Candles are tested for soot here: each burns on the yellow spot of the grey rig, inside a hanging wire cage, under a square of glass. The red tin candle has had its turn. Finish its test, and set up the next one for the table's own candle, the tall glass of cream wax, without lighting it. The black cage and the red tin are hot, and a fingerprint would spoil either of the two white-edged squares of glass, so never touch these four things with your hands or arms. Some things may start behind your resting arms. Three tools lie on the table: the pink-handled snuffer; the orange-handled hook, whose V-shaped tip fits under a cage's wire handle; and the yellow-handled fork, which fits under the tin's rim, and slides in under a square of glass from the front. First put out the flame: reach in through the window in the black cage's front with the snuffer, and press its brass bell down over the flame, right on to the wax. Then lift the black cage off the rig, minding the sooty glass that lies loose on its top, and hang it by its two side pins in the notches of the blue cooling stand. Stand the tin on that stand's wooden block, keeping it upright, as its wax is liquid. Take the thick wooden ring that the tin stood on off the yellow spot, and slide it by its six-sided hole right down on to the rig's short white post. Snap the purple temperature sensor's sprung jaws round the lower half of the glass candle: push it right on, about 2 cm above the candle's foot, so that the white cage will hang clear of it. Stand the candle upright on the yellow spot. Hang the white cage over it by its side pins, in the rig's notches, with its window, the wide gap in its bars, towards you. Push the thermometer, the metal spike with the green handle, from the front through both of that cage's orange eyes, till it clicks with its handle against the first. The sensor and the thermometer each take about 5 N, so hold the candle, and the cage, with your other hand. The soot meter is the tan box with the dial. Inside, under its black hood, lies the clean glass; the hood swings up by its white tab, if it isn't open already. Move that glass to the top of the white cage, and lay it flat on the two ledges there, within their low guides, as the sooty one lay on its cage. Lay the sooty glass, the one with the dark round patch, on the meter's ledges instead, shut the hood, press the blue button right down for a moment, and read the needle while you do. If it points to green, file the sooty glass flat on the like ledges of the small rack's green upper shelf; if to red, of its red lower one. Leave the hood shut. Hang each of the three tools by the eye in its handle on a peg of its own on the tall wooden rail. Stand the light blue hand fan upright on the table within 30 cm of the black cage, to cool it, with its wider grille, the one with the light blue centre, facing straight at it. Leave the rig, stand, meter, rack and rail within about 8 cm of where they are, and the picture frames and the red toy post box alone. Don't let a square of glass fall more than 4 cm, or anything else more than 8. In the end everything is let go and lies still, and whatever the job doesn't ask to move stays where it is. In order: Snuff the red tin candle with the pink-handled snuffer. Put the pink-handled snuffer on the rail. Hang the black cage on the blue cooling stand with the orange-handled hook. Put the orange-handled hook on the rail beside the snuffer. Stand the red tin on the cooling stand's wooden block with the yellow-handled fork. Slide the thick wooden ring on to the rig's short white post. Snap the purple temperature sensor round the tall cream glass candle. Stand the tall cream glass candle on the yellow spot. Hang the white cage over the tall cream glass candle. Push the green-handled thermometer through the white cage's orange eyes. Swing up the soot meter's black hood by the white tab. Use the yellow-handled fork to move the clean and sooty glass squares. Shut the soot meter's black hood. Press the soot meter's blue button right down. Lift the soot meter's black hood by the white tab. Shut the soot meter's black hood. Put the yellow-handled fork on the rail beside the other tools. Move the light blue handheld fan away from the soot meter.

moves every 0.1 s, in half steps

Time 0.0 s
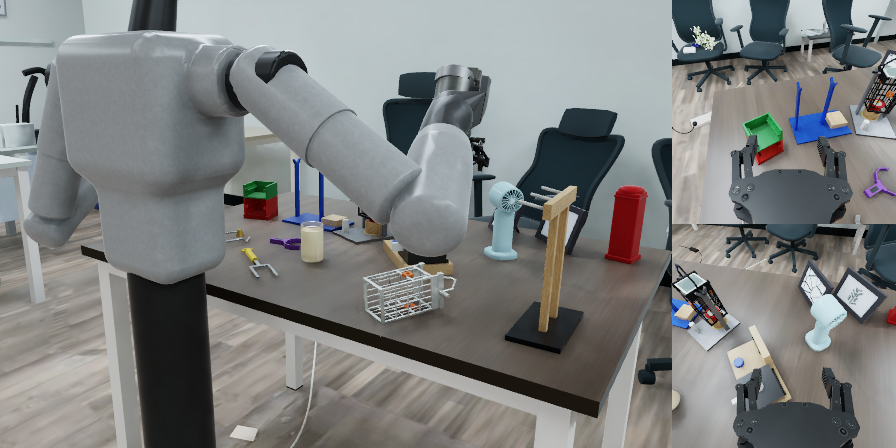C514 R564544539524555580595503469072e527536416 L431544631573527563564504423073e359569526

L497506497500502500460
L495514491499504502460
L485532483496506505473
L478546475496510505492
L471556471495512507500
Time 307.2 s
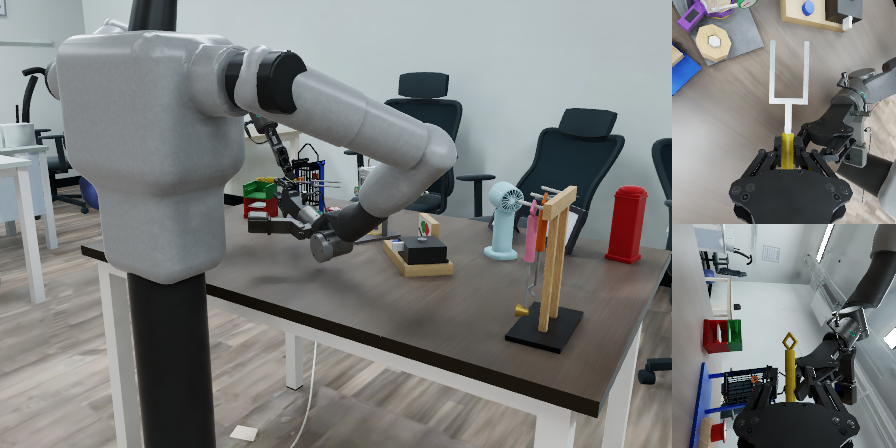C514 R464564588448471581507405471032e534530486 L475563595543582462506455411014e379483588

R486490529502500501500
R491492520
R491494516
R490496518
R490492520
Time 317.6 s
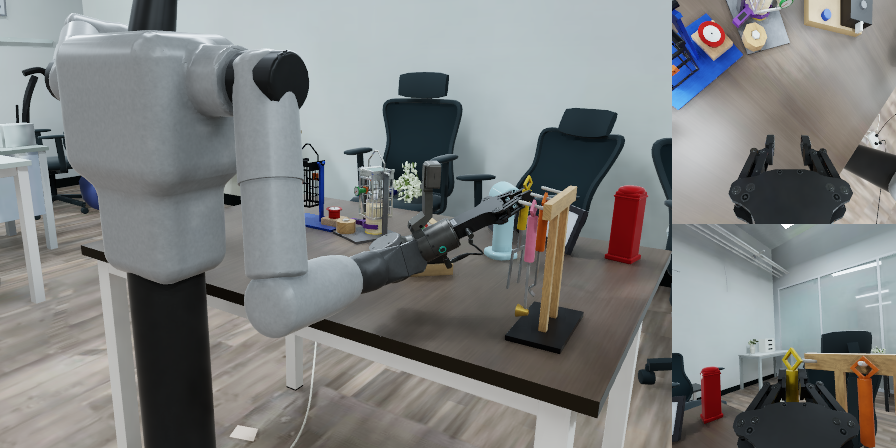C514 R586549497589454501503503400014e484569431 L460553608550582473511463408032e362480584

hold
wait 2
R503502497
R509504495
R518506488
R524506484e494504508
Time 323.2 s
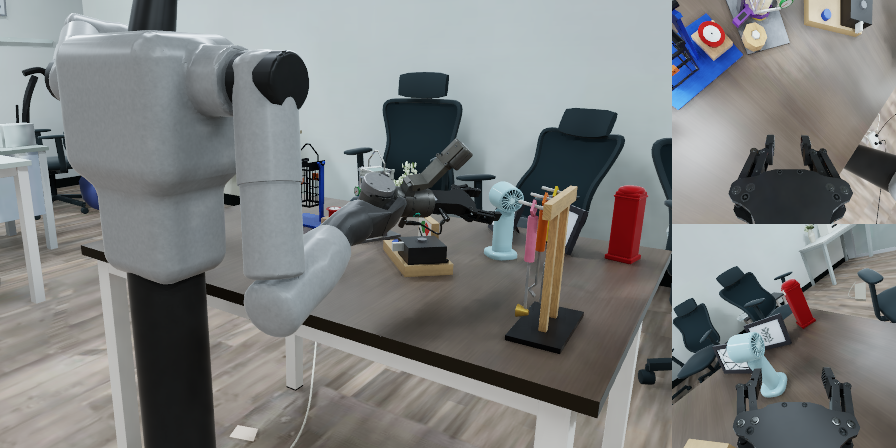C514 R577563535589515544535541416072e483571437 L460553608550582473511463408032e362480584

R485522567487484516500
R485516561490486513500
R486516559488490512500
R483520567483492515500
R483512560486492512500
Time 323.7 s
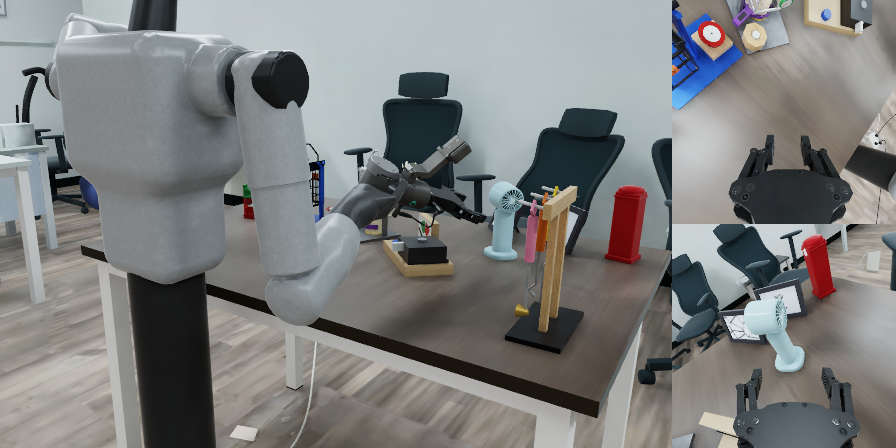C514 R573569550581532550539535415072e488572449 L460553608550582473511463408032e362480584

R490514559482496512500
R496522566472500514500
R497508553483498510500e531490565
R514512543481502509500e536482563
R535526541471508512500
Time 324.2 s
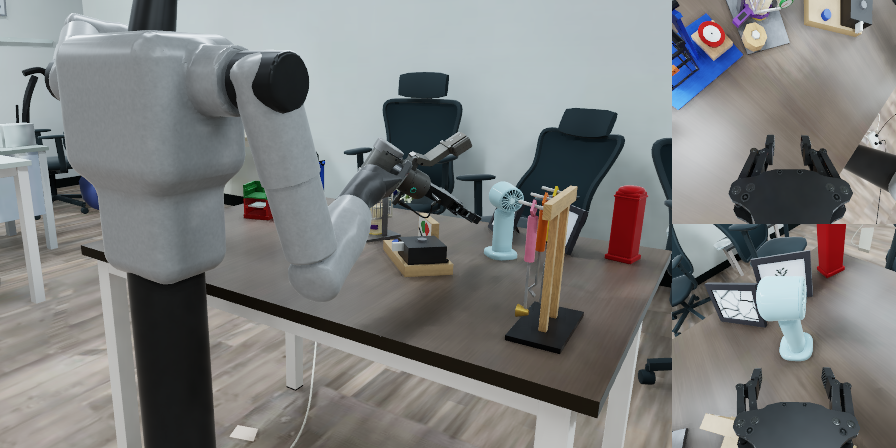C514 R575574562576551540534520408072e495570467 L460553608550582473511463408032e362480584

R544520545474508511500
R547518528480510507500
R543518516484510506500
R528512512490506504500
R525506508492504503500
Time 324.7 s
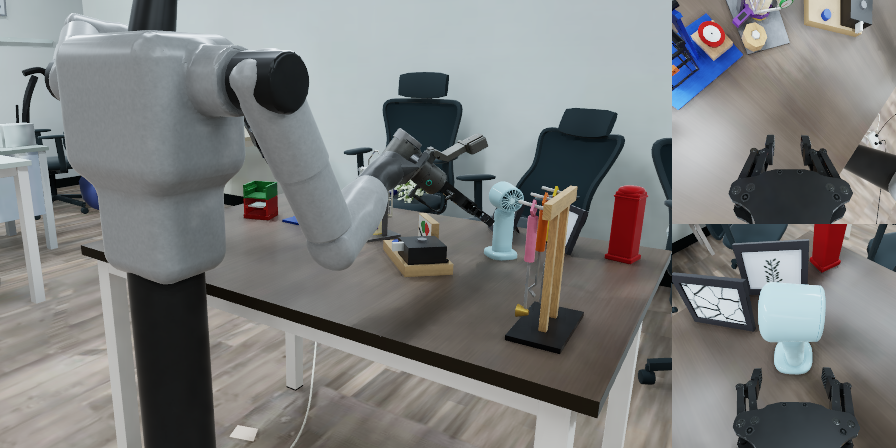C514 R584578568575560526527508404072e501563482 L460553608550582473511463408032e362480584

R523508507490504502500
R521506507492504503500
R515506506493504501500
R514504504495504502500
R511504505496502500500
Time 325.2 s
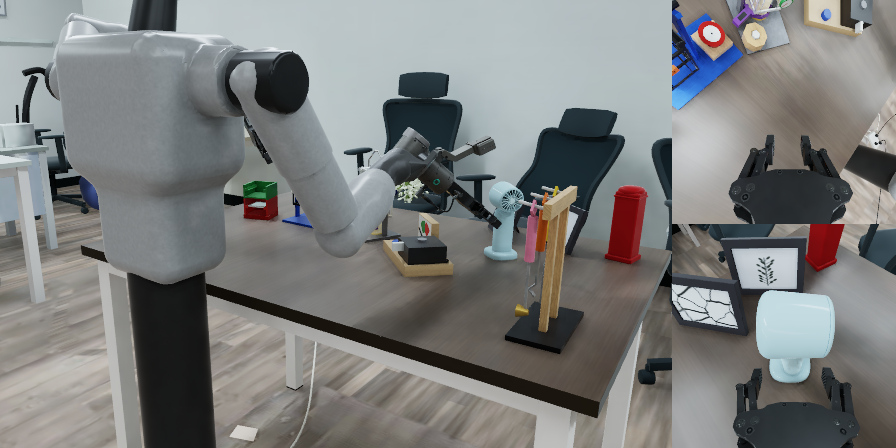C514 R588580569575563520524503403072e504559487 L460553608550582473511463408032e362480584

R512502503496502500500
R514504504495502502500
R511500505
R506500502
hold
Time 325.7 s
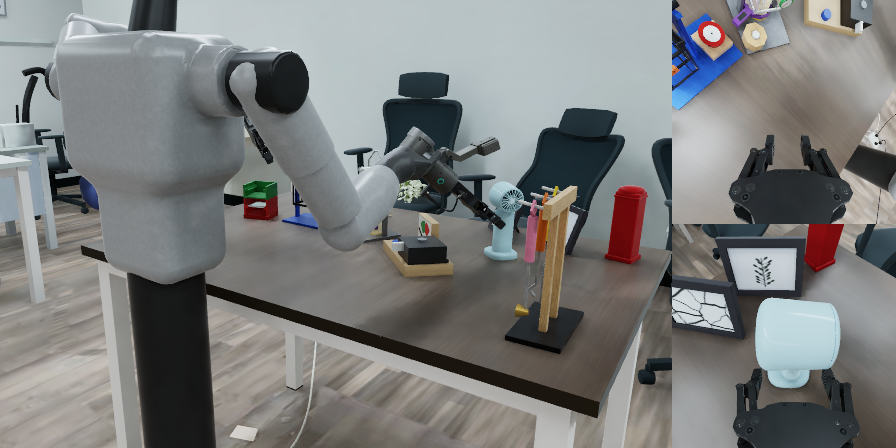C514 R591581569574564518523501403072e505557490 L460553608550582473511463408032e362480584

hold
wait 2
R504504502
R507508503
R516516503498502499500
R520522504
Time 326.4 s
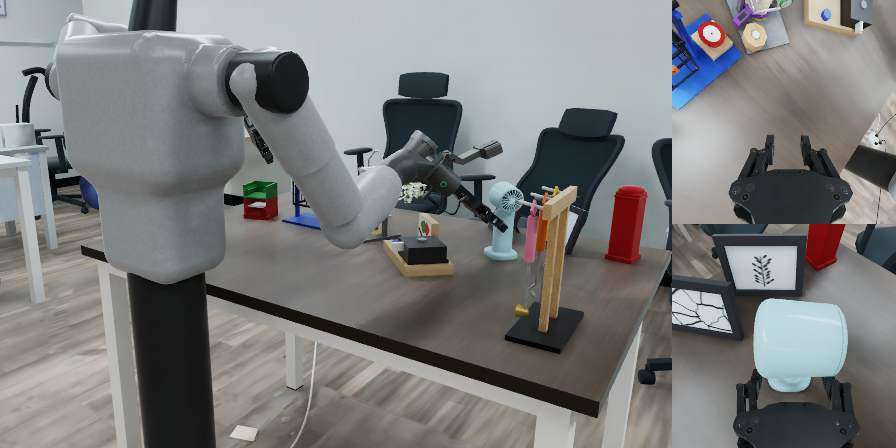C514 R593583570574565517522501403072e506556490 L460553608550582473511463408032e362480584

R512516503
R511512500
R514512504
R514514502
R510512502498502499500
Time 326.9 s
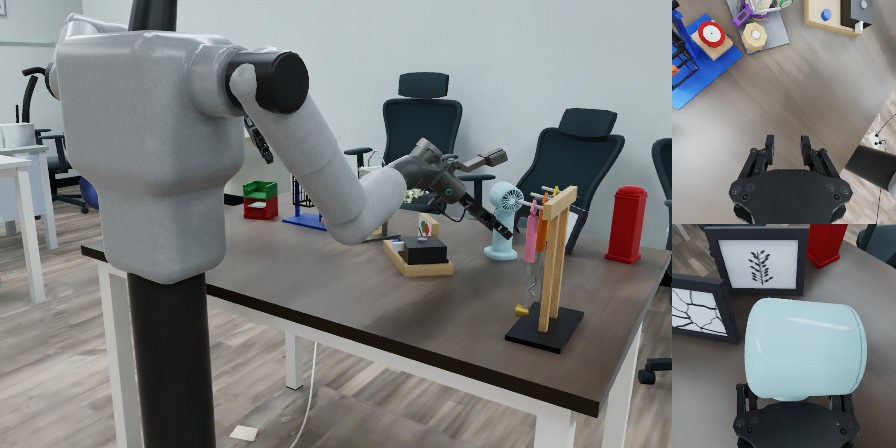C514 R596588570574565517522500402072e508555491 L460553608550582473511463408032e362480584

R506506500
R506506502
R507508505
R507508503
R506504500e513496495
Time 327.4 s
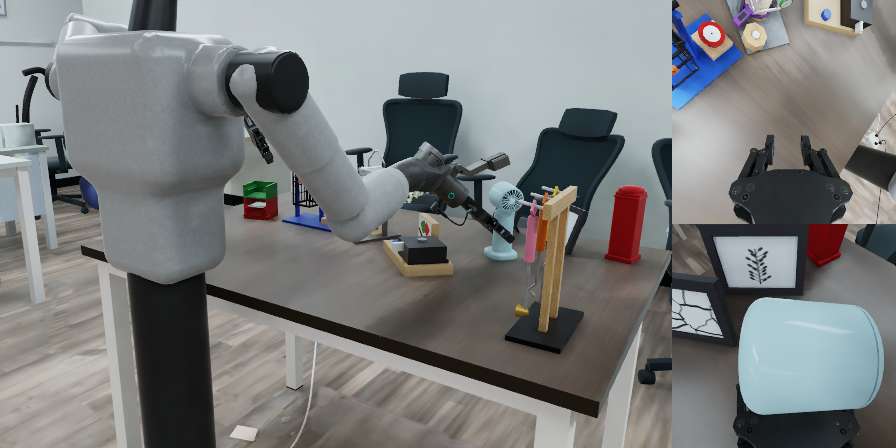C514 R597590571574565516521500402072e509554492 L460553608550582473511463408032e362480584

R504502500e514498493
R505500498499500497460
R502500501501500498460
R500500500500500500460
R500500500500500500460
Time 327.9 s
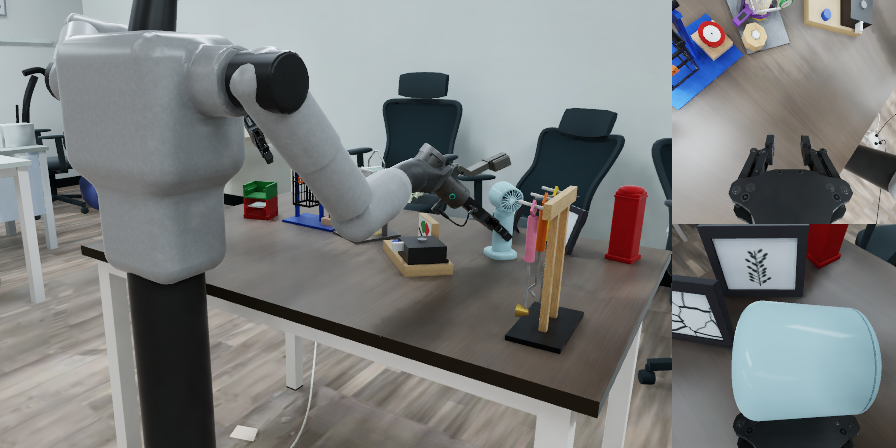C514 R598590571575564516521500402032e511554491 L460553608550582473511463408032e362480584

R498500499500500500469
R498500499500500500469
R500500500500500500469
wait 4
R500496500 L495500502501498498500
R500492500 L491498505
R498482499 L481496514504496495500
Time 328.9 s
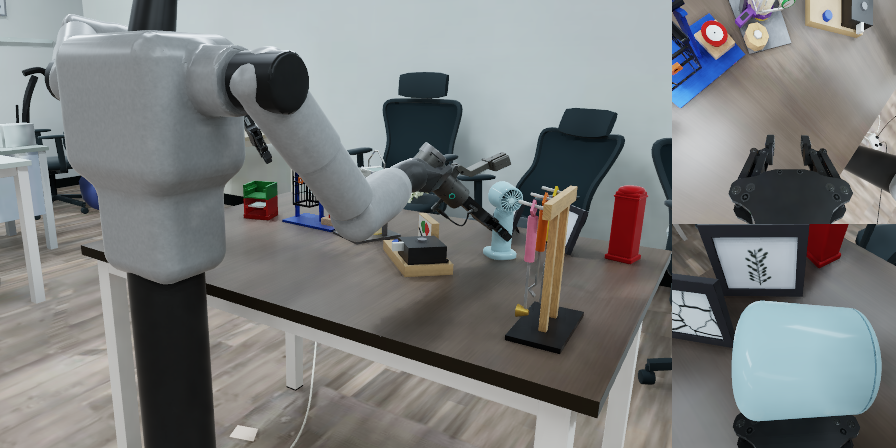C514 R598589571574565516521500402032e511554491 L459552609552582474512463408032e359481583

R496472500501498498490 L470494520508496492500
R488462503501494498490 L455494529511494489500
R481462503500492500490 L447490532512492488500
R474456506501488498490 L443490537510490487500
R467454506501484498490 L442488539511490485500e433544468
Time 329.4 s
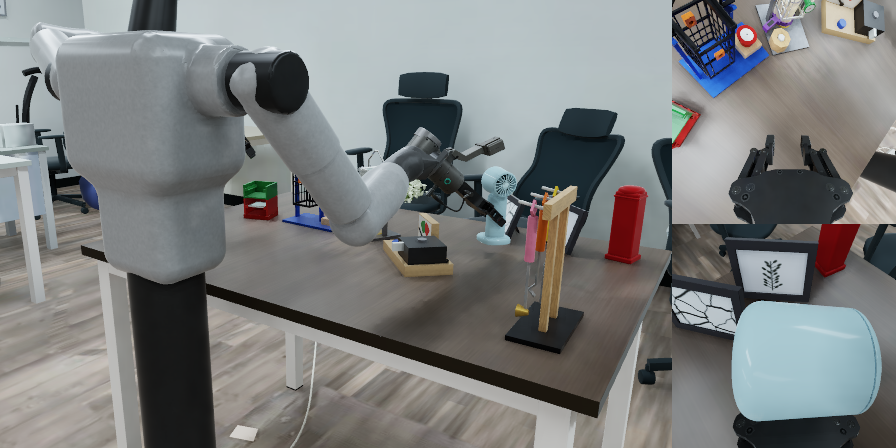C514 R593580572573565522529499404032e510555489 L446550617561578486515471405032e345485578

R477468503500490500490 L459492524508494490500e454538476
R468466504503486499490 L468490519506494490500
R451460508503478499490 L462490523507494488500
R442456510501474498490 L461492525506494490500
R440456509500472500490 L471494518505496493500
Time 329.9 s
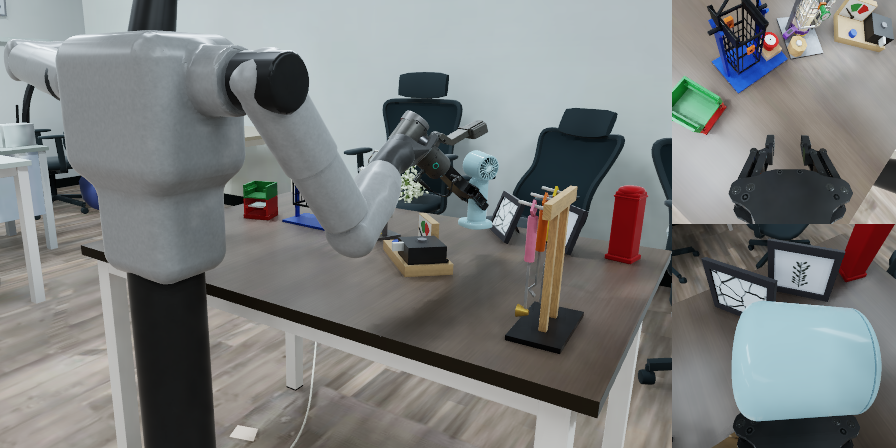C514 R581571574567565535547500412032e508559484 L437548624568573495518476404032e335493572

R463472506501482498490 L486496507
R465470505503484499490 L494500504
R447466508500478500490 L497500501501500498500
R463470506503484499490
R463474506503484499490e514502482
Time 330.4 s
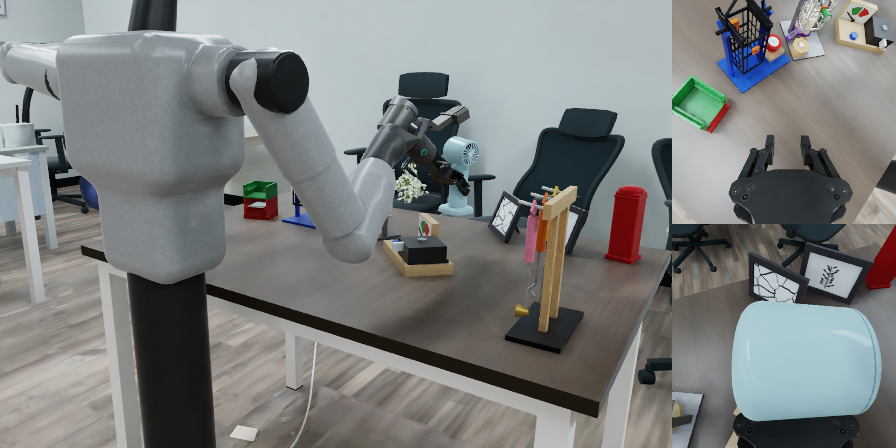C514 R571564576560565546561501421032e507561482 L435548625569572496518477404032e334494570

R447472508500476500490e517500479
R439468511499470497490
R439476511501472498490
R437486510501472498490
R436492512501470498490e537492464
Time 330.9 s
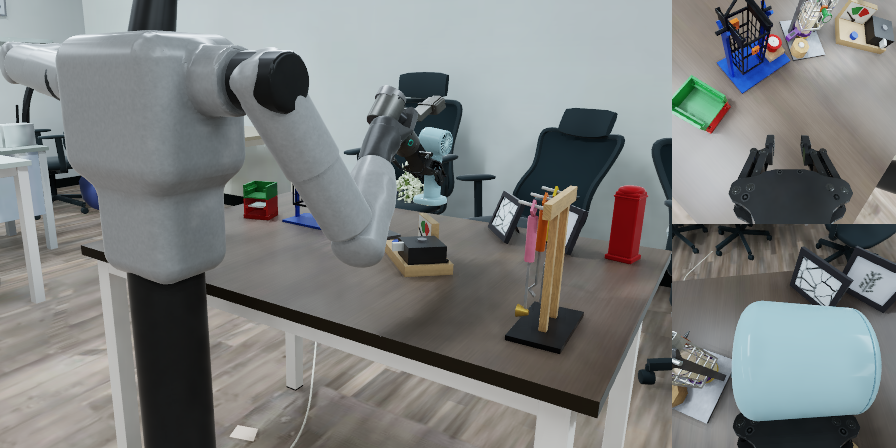C514 R556560579546565560579500439032e511561476 L435548625569572496518477404032e334494570

R439500511501470498490e546486457
R442504510501472498490
R441508512501472498490
R439512511500472500490e548474464
R465508505498484499490e547470472
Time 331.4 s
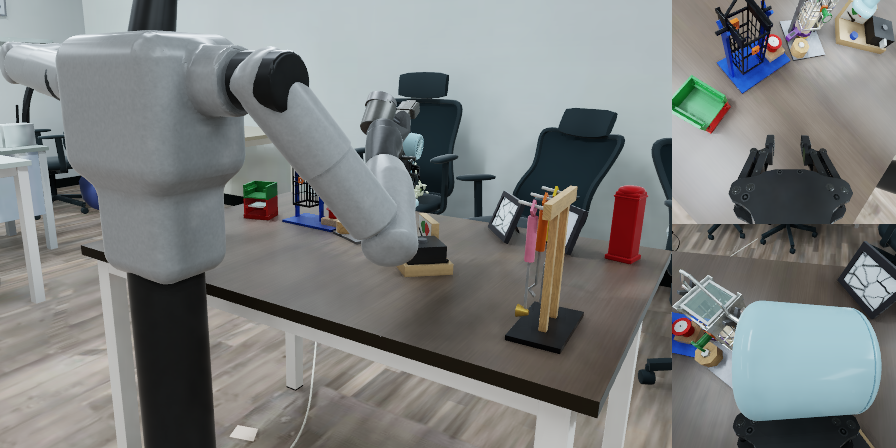C514 R541562582530565570592501460032e521557467 L435548625569572496518477404032e334494570

R474502506500486496490
R464504509501482498490
R462506508500482500490e535470480
R481500505501490498490e537466483
R486498503502492496490
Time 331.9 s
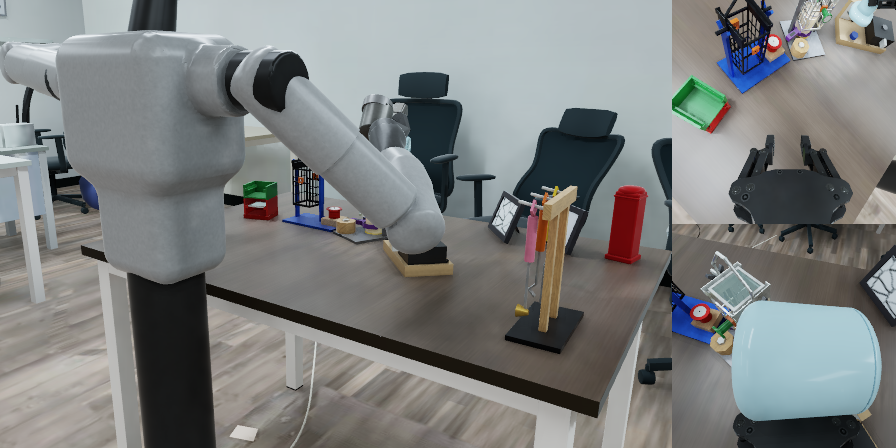C514 R535564583522565573596500471032e529550463 L435548625569572496518477404032e334494570

R479500504503490499490
R479500504500490500490e525474493
R483500504500492500490e528468495
R487498505501494498490
R486502503501494498490
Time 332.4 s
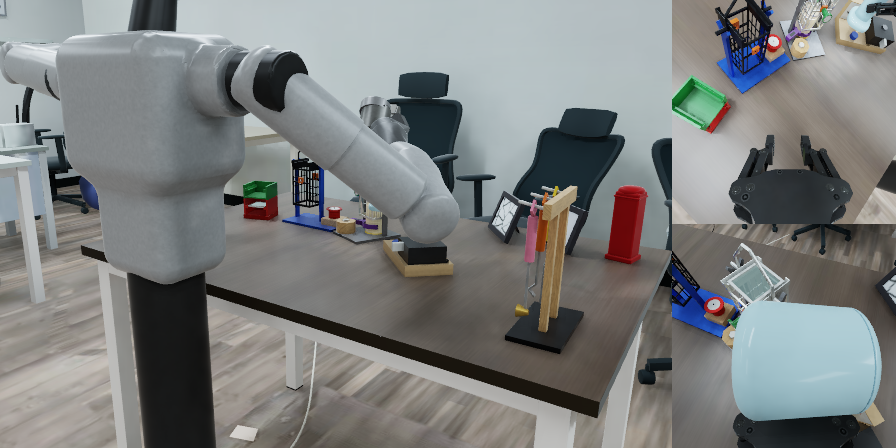C514 R530565584516565574598500478032e533546462 L435548625569572496518477404032e334494570

R485500505500492500490e517478496
R490498504500494500490e519474495
R497496503
hold
hold
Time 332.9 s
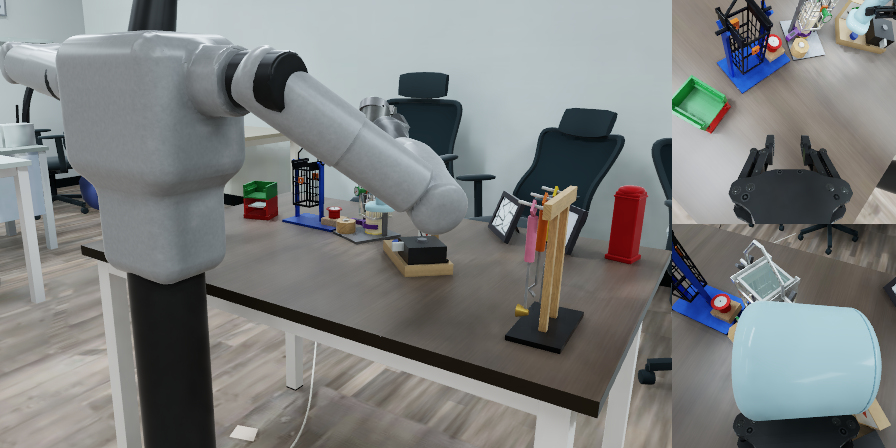C514 R528565585514565574598500481032e536542461 L435548625569572496518477404032e334494570

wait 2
R474504506503488499490
R450510511503476499490
R440516509500470500490
R443514511498472499490
R446516510498474499490e514474513
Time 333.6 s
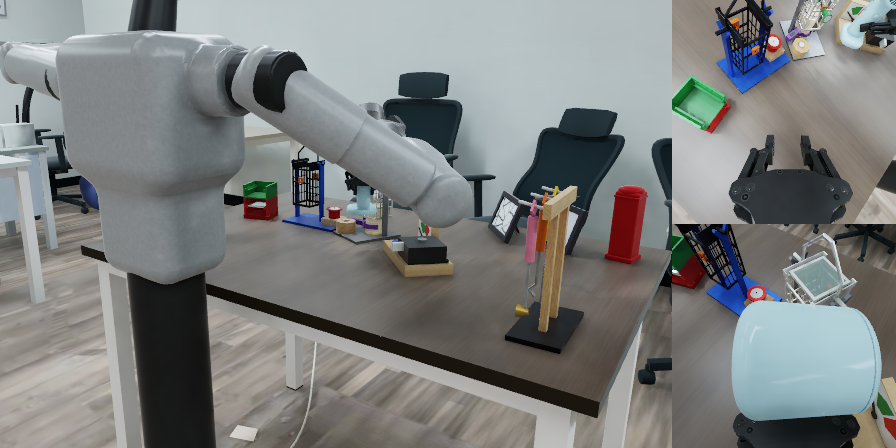C514 R515568588497565576600501503032e537540462 L435548625569572496518477404032e334494570

R443514511500472500490e515472515
R446516510501472498490
R446516510498472499490
R442516510498472499490
R444514514500472500490
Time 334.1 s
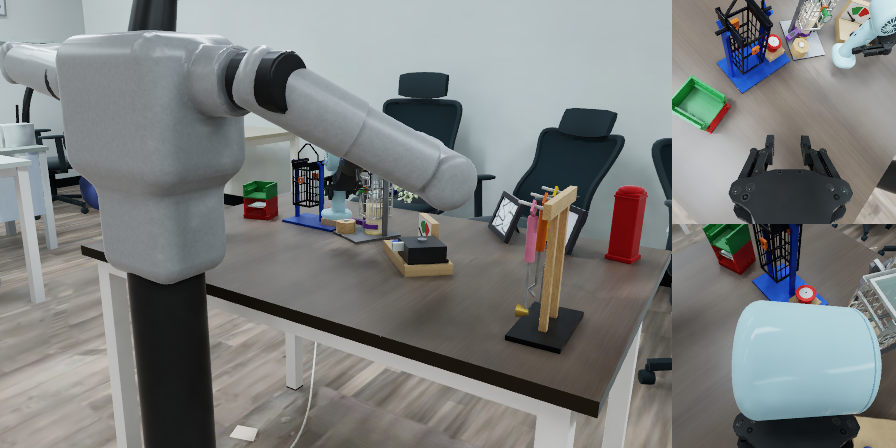C514 R500571591477565573596501529032e539535468 L435548625569572496518477404032e334494570

R443516513500472500490
R444516514500472500490
R441516512500472500490
R443516511500472500490
R443516511498472499490
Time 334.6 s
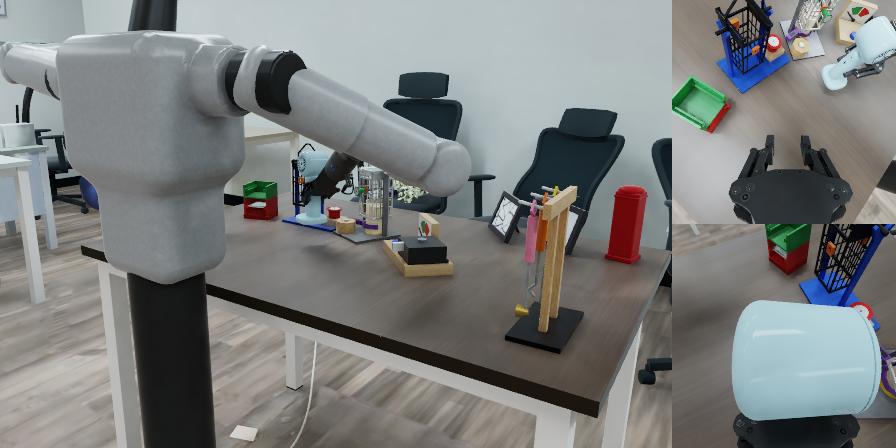C514 R484575594458565564584501554032e538532476 L435548625569572496518477404032e334494570

R445516512499472497490
R443514513500472500490
R445516512500472500490
R445516512500472500490
R445516512500472500490
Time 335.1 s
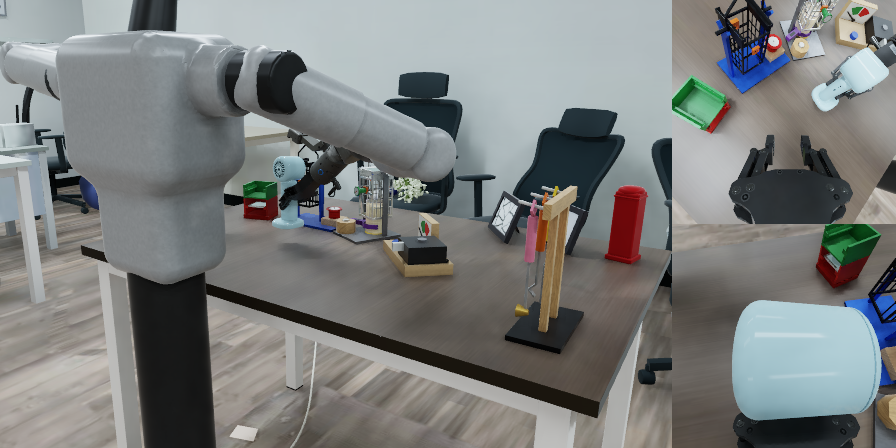C514 R469578597443564551567501574032e534529488 L435548625569572496518477404032e334494570

R447516512499474497490
R456514512499478497490
R468508508500484500490
R478510506500488500490
R478508506500488500490
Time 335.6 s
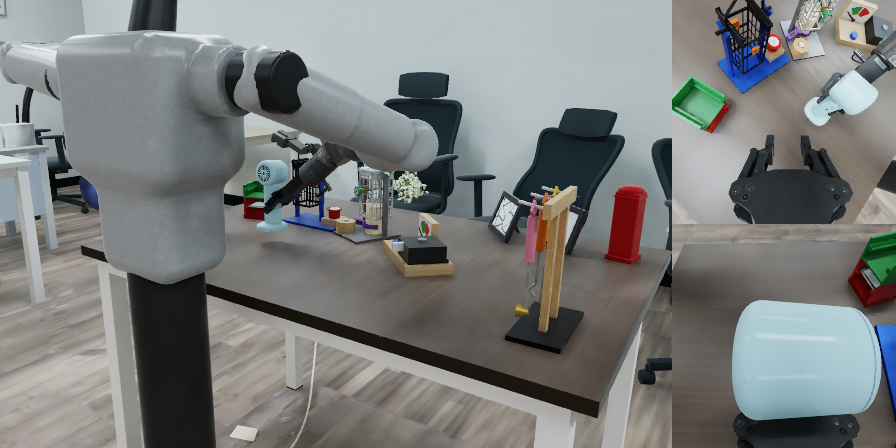C514 R459581599435564540554501584032e529527497 L435548625569572496518477404032e334494570

R477506503500490500490
R485504505500494500490
R488504503498494499490
R488504503500494500490
R486504503500492500490
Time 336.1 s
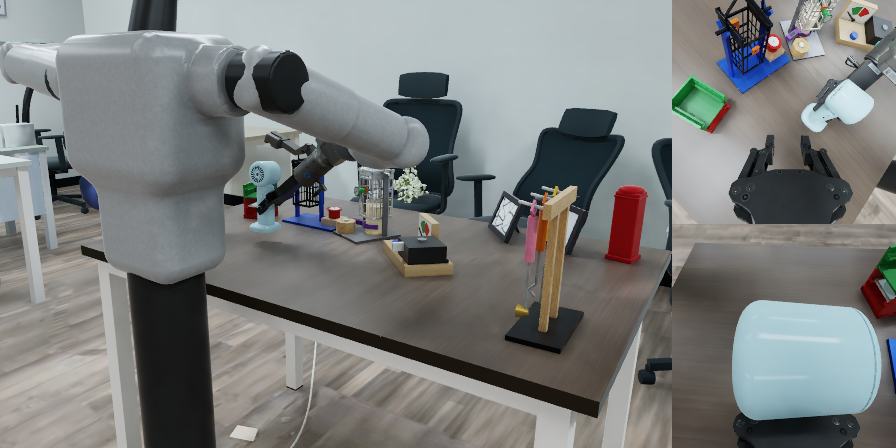C514 R455582600432564536548501588032e525527501 L435548625569572496518477404032e334494570

R488506502498494499490
R492502503500496500490
R493502501500496500490
R496502500
hold
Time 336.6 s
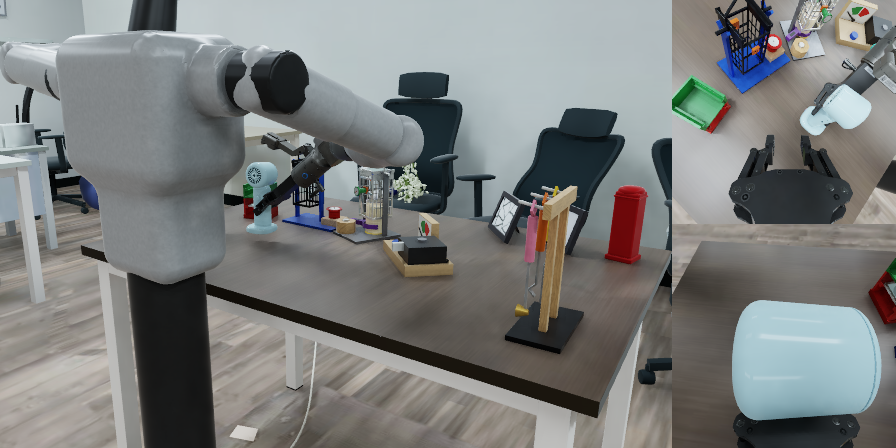C514 R453583600431565533545501589032e523527503 L435548625569572496518477404032e334494570

hold
hold
R500506500
R500510500
R500518500
R499524497
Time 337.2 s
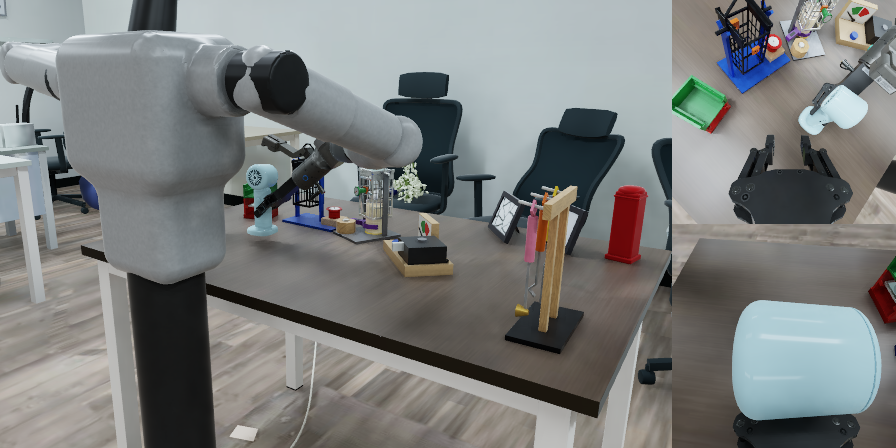C514 R453584600431565534545501589032e523527503 L435548625569572496518477404032e334494570

R499518497
R499514497
R498514499
R498518499
R498516499
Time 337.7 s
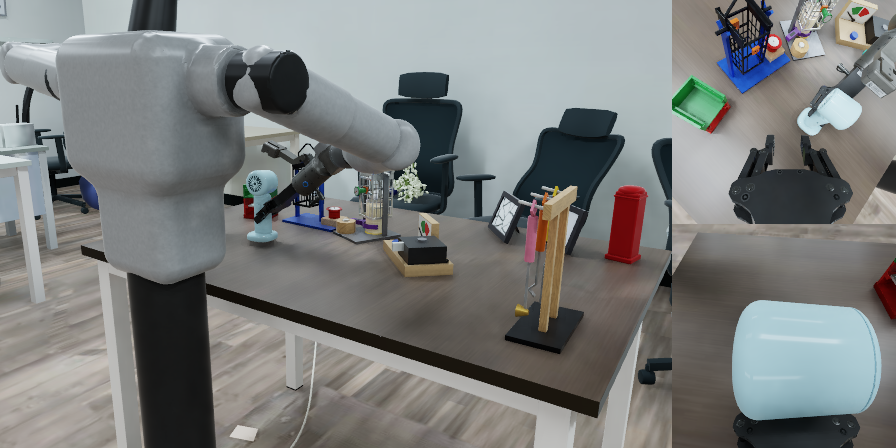C514 R453588600431565533545501590032e522528503 L435548625569572496518477404032e334494570

R498514499
R500514500
R500512500
R501508498
R498504499502500501540
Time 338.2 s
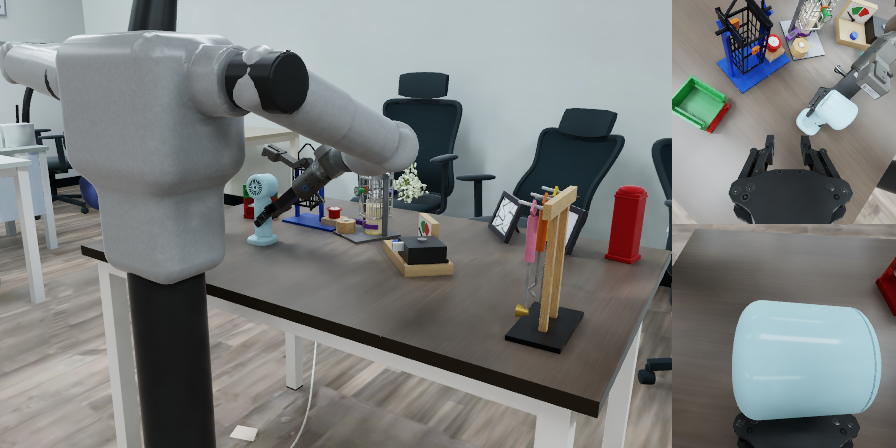C514 R453590600431564533545501590034e521529504 L435548625569572496518477404032e334494570

R498504499502500501540
R499504497500500500535
R501504498500500500516
R501504498
R501504498
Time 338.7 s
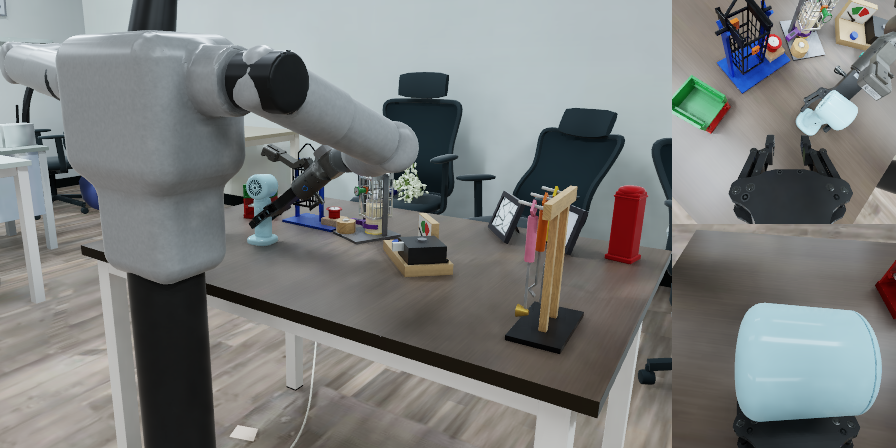C514 R452590600431564534544500590072e522529503 L435548625569572496518477404032e334494570

R501504498
R501504498
R501504498
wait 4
R505494498
R509488495
R521470491
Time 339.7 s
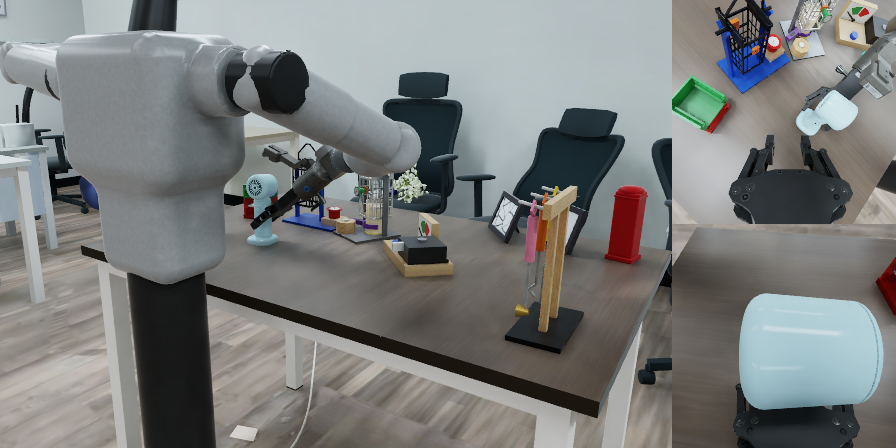C514 R454589599431564533544501590072e523529502 L435548625569572496518477404032e334494570

R529454488
R541440485
R546432478
R545432480
R540438482
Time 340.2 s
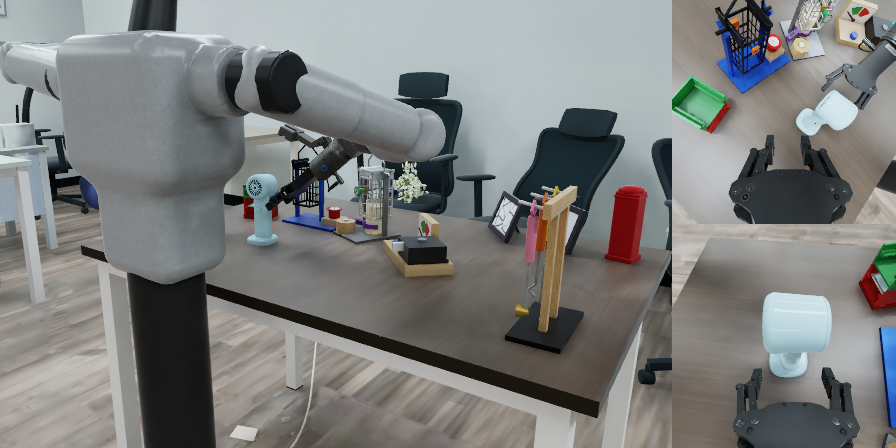C514 R465575594431564534545501590072e532523496 L435548625569572496518477404032e334494570

R529456488
R518470493
R506484496
R502490501
R499494502
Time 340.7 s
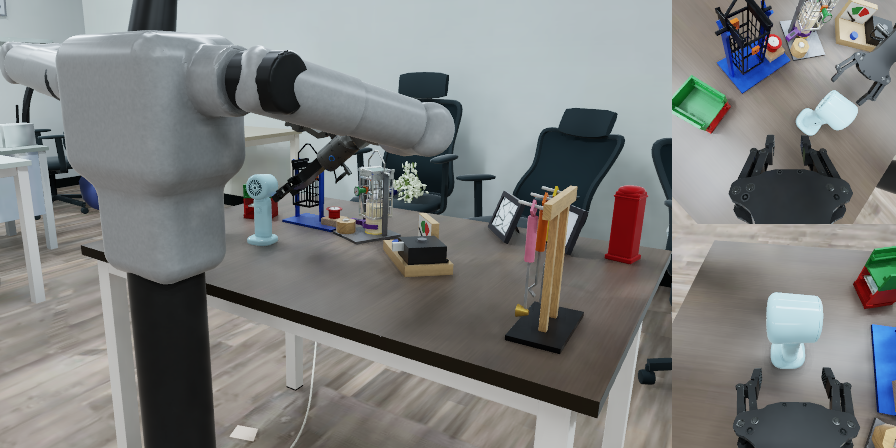C514 R468571592431564534544501590072e535520493 L435548625569572496518477404032e334494570

R499494502
R499494502
R499494502
R499494502
R500496500
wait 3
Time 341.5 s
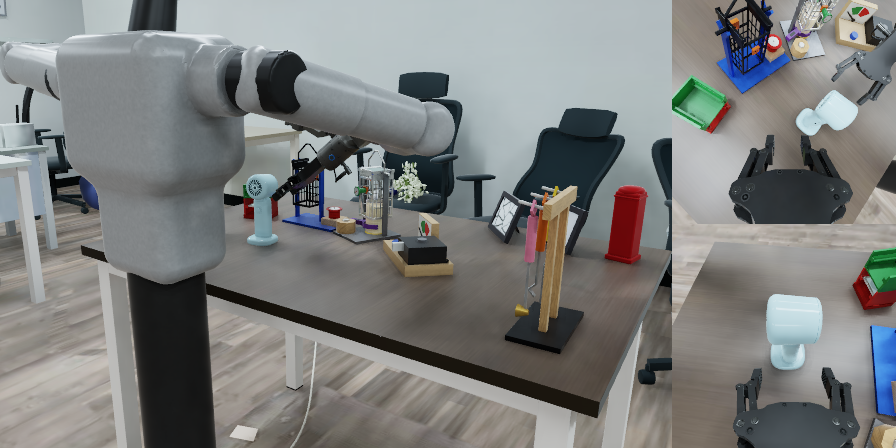C514 R468571592431564534544501590072e535520493 L435548625569572496518477404032e334494570

hold
hold
hold
hold
hold
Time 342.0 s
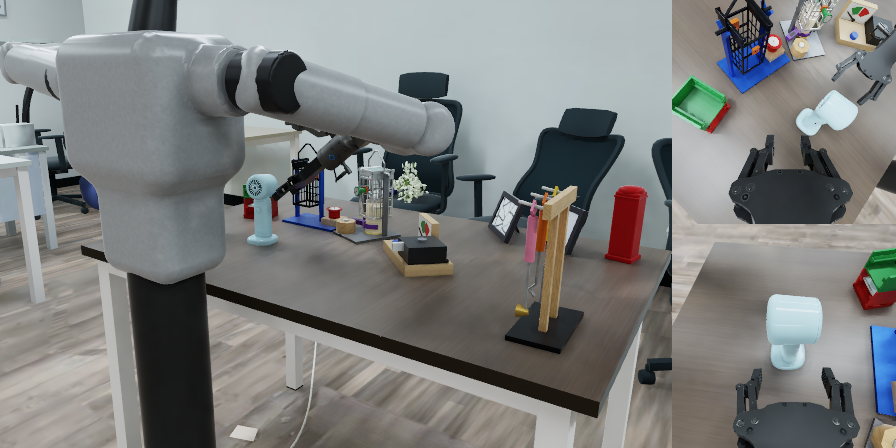C514 R468570592431564534544501590072e535520493 L435548625569572496518477404032e334494570

hold
hold
hold
hold
hold
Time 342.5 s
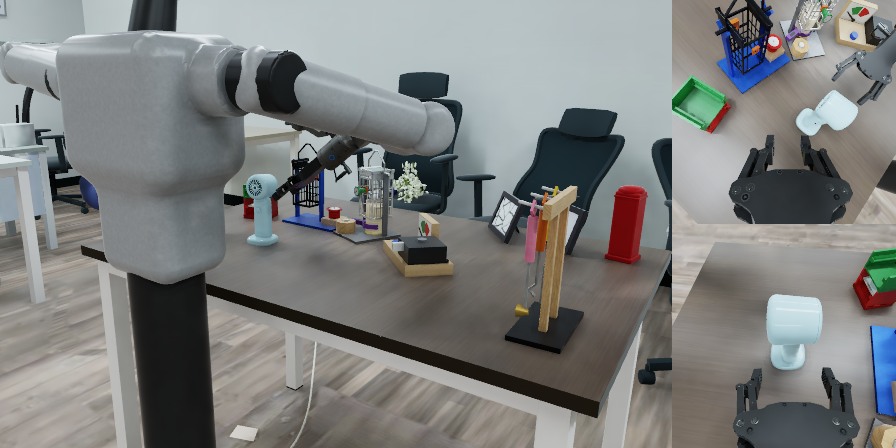C514 R468570592431564534544501590072e535520493 L435548625569572496518477404032e334494570

done
